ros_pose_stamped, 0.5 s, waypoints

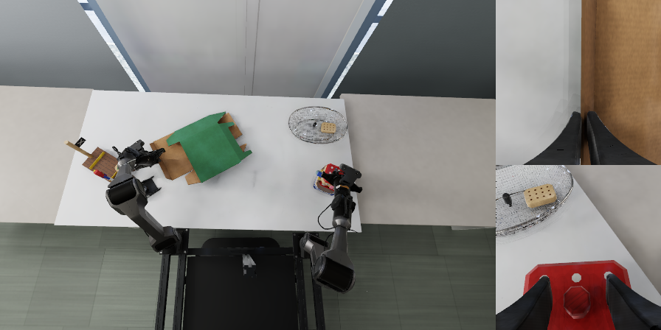R 296 -419 178, 72 -29 -63, -38 -92 -1, 43. L 375 431 28, 28 -16 -95, 51 -81 29, 6. Camera 0 0 1108, 32 -2 -95, 3 -100 3
right_pose: {position: {x: 0.2957, y: -0.4192, z: 0.1784}, orientation: {x: 0.884, y: -0.177, z: 0.425, w: 0.081}}
right_gripper: {position: 0.0435}
left_pose: {position: {x: 0.3745, y: 0.4306, z: 0.0277}, orientation: {x: 0.945, y: 0.282, z: 0.112, w: 0.120}}
left_gripper: {position: 0.0064}

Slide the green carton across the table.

right_pose: {position: {x: 0.3010, y: -0.3914, z: 0.2154}, orientation: {x: 0.895, y: -0.081, z: 0.430, w: 0.091}}
right_gripper: {position: 0.0450}
left_pose: {position: {x: 0.4233, y: 0.4112, z: 0.0354}, orientation: {x: 0.978, y: 0.161, z: 0.086, w: 0.104}}
left_gripper: {position: 0.0000}
